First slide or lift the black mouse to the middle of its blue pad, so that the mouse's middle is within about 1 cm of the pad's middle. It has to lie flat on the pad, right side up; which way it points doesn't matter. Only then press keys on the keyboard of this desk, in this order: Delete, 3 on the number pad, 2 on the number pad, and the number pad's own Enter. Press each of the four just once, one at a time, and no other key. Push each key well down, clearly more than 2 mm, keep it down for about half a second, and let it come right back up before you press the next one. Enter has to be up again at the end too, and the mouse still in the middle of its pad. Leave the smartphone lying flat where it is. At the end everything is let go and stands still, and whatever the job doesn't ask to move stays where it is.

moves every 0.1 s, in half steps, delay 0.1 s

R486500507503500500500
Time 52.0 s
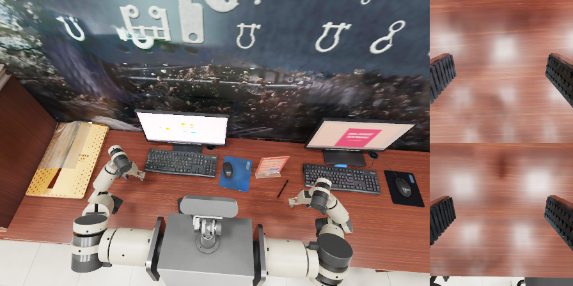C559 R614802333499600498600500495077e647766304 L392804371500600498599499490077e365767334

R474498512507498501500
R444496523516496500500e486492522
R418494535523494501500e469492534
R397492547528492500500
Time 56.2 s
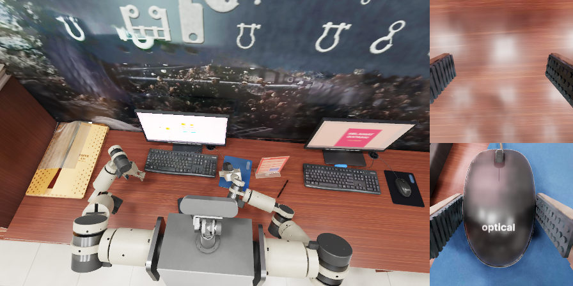C559 R524824396490582557599501517061e585772316 L392804371500600498599499490077e365767334

R503480500
R522482495
R544486488
R554494486
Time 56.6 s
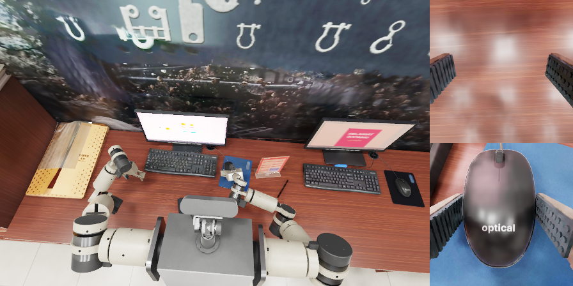C559 R527821394490582557599501517061e588773316 L392804371500600498599499490077e365767334

R556500487
R536512491e518524479
R514522496e498520477
R501520496
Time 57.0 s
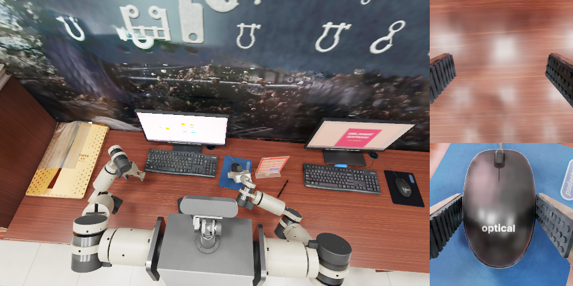C559 R536822392490582557599501516061e595777313 L392804371500600498599499490077e365767334

R500512500
R500506500
hold
hold
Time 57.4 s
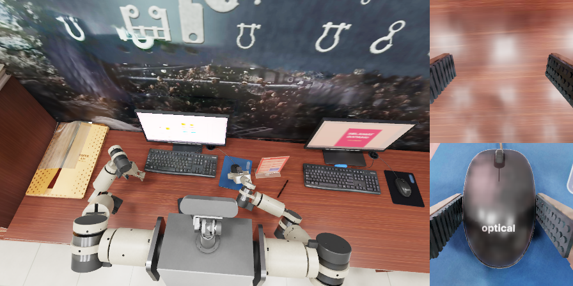C559 R536824392490582556599501517061e595778311 L392804371500600498599499490077e365767334

hold
hold
hold
R500500500500500500515 L512500505503502500460
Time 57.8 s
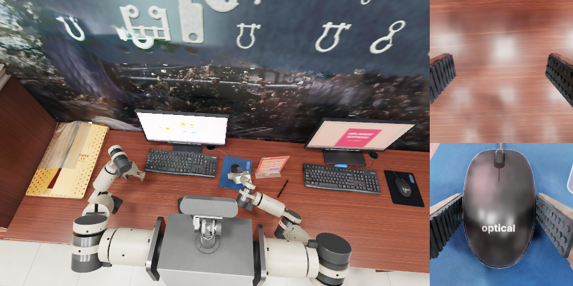C559 R536824392490582556599501517061e595778311 L392804371500600498599499490077e365767334

R500500500500500500515 L525498511507506498460
R500500500500500500512 L553496524514512493460e492486509
L577496533518518491460e497484513
R501488498 L593494542523522491467
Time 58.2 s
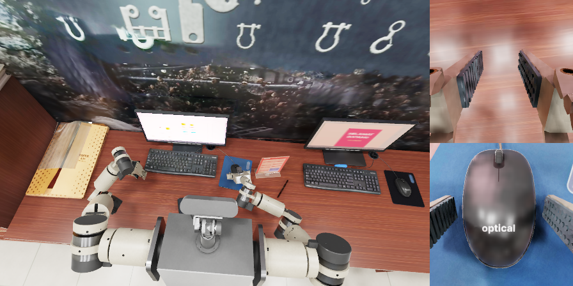C559 R536824392490582557599501517075e594778311 L401804375504600505598497483027e366766335

R500476497 L613492549529526488481
R501456493e486496501 L620492550530526489500
R500438487e483494504 L620492550529526488500
R502428476 L620492550529528488500
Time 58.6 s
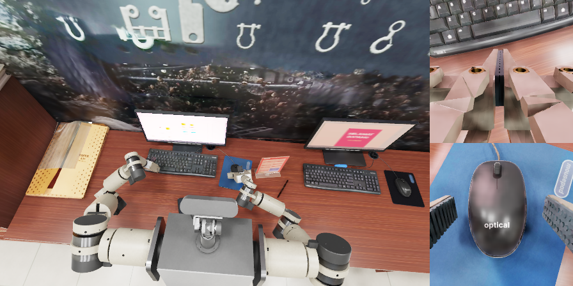C559 R537817391490582556599500516075e593777312 L425802386515596525593495464000e373767338

R505420470 L619492551530526489500
R506424468 L616500549529526488500
R506428465 L612508545527526489500
R502450476 L595520539519518493500
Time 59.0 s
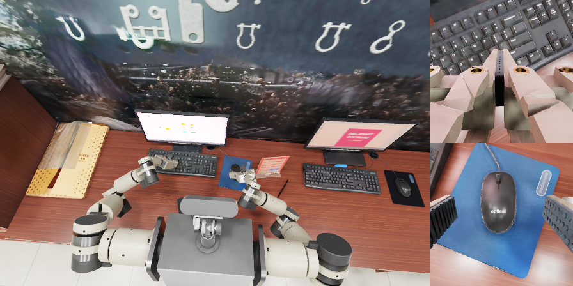C559 R539801384490582556599500516075e591775315 L451801398531586541583497445000e382770338

R500470487 L582528533512512495500
R501486493 L572536530508508496500e555524484
R498496499 L565540526505506497500e559524480
Re490504494 L547530516504504498500
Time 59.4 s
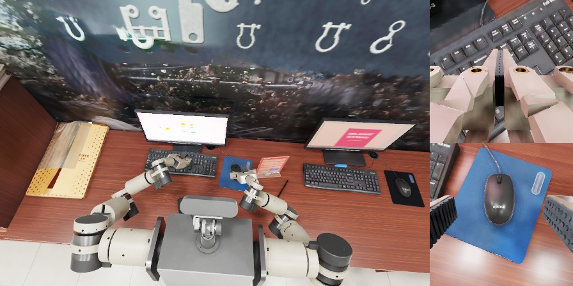C559 R539796381490582557599501517075e590773316 L469807405538580546578499437000e391773336

Re488504492 L529520509503502500500
L515510504
L503504500
hold
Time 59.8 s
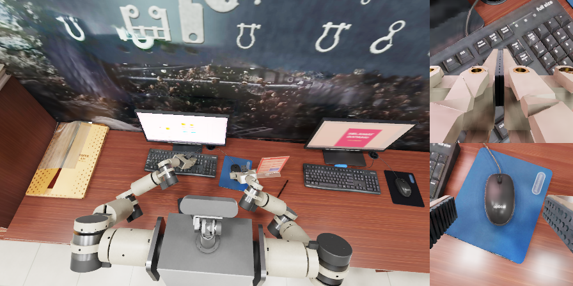C559 R539796381490582556599501517075e589774315 L474811407539579547577500436000e396775335

hold
hold
hold
hold
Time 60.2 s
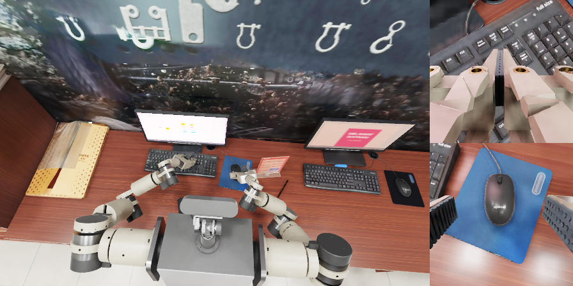C559 R539796381490582557599501517075e588774315 L474811407539579547577500436000e396775334

L500512500
L500526500
L500528500
L499522502
L499518502e514518480
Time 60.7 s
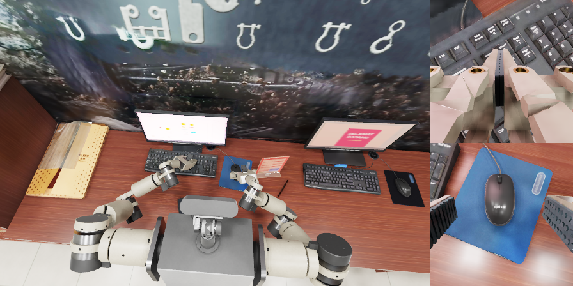C559 R539796381490582557599501517075e588774315 L474815407539579547577500436000e396777333

L500518500e515518479
L503512497
L498506499
hold
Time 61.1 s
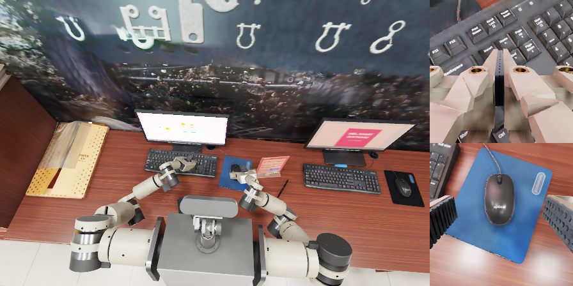C559 R539796381490582557599501517075e588774315 L474818407539579547577500436000e397779330

hold
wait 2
L500490500
L500480500
L521482491
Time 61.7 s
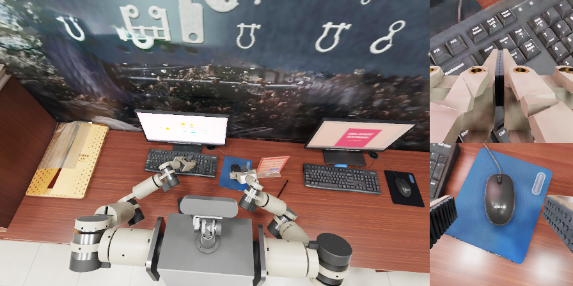C559 R539796381490582557599501517075e588774315 L474817407539579547577500436000e398779330

L540490481
L567496468
L586498457e576508472
L583504458e574508468
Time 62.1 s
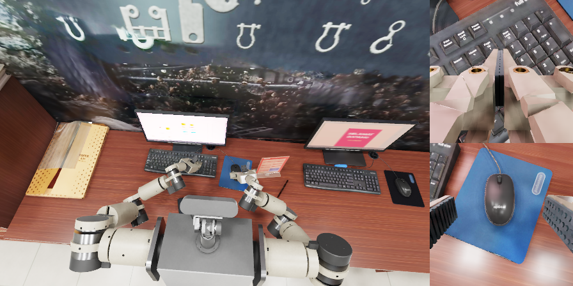C559 R539796381490582557599501517075e588774315 L485815402539579547577500436000e405778330

L575512461
L549510473
L527506484
L511510493
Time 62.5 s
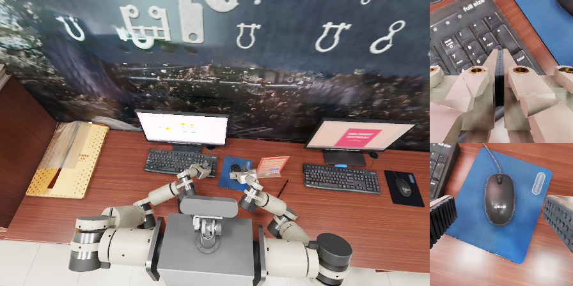C559 R539796381490582557599501517075e588774315 L497817395539579547577500436000e416779325

L504514498
L500510500
L500506500
Le505504491
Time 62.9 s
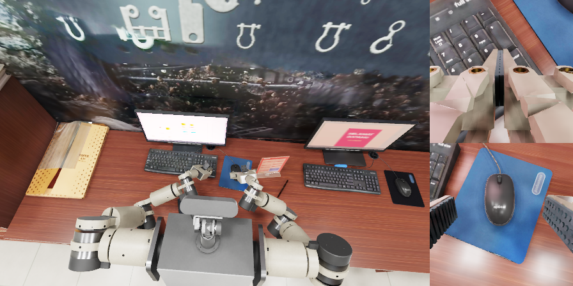C559 R539796381490582557599501517075e588774315 L499819395539579547577500436000e417780324

Le505504491
hold
hold
hold
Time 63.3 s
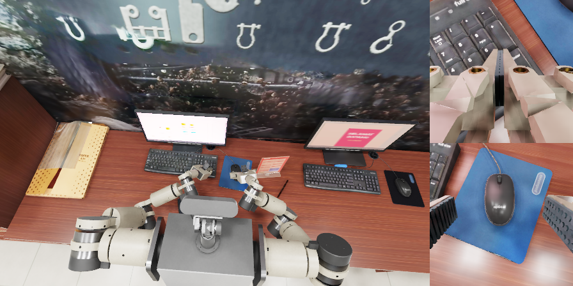C559 R539796381490582557599501517075e588774315 L498819395539579547577500436000e417780323

L500488500
L500478500
L489484501
L477492502
L476502503
